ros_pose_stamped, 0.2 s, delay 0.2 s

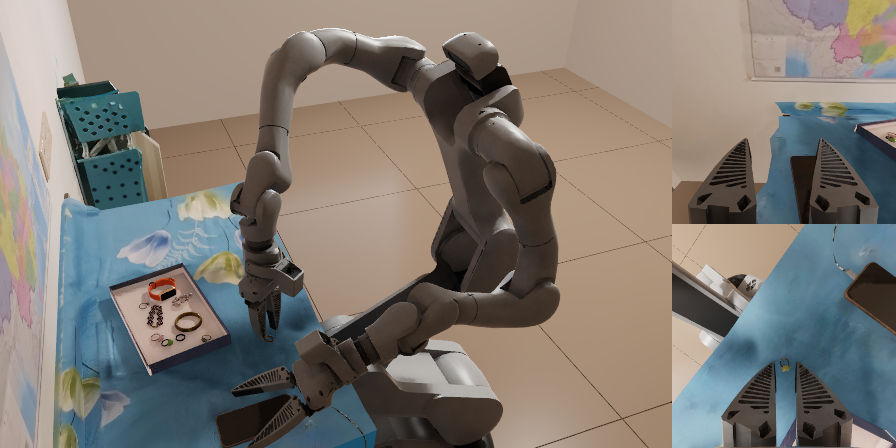R 316 60 34, 0 0 -100, 77 63 0, 36. L 423 336 95, 93 0 -38, 0 -100 0, 119. Base. Camera 525 1131 1060, -27 -78 -56, -95 33 0
right_pose: {position: {x: 0.3165, y: 0.0599, z: 0.0343}, orientation: {x: 0.428, y: 0.904, z: -0.001, w: 0.000}}
right_gripper: {position: 0.0359}
left_pose: {position: {x: 0.4235, y: 0.3360, z: 0.0954}, orientation: {x: -0.830, y: -0.002, z: -0.558, w: 0.002}}
left_gripper: {position: 0.1188}
base: {forward: 0.0000, left: 0.0000, turn_left: 0.000}

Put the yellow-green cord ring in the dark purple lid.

right_pose: {position: {x: 0.3161, y: 0.0592, z: 0.0257}, orientation: {x: 0.428, y: 0.904, z: -0.001, w: 0.001}}
right_gripper: {position: 0.0381}
left_pose: {position: {x: 0.4234, y: 0.3360, z: 0.0955}, orientation: {x: -0.830, y: -0.002, z: -0.557, w: 0.002}}
base: {forward: -0.0002, left: -0.0001, turn_left: 0.000}
